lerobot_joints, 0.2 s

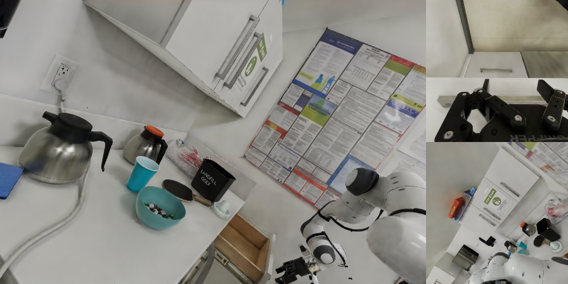R joints -54 58 -8 -104 65 143 -147, 317 -467 -128, 39 21 -90, -46 89 1, 87. Camera 66 667 415, 70 -70 -14, -54 -65 53
{"j1.pos": -54.3, "j2.pos": 57.8, "j3.pos": -7.6, "j4.pos": -103.6, "j5.pos": 65.3, "j6.pos": 143.4, "j7.pos": -146.7, "grip.pos": 100}

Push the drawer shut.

{"j1.pos": -52.2, "j2.pos": 60.3, "j3.pos": -5.7, "j4.pos": -100.8, "j5.pos": 66.1, "j6.pos": 146.5, "j7.pos": -144.5, "grip.pos": 100}
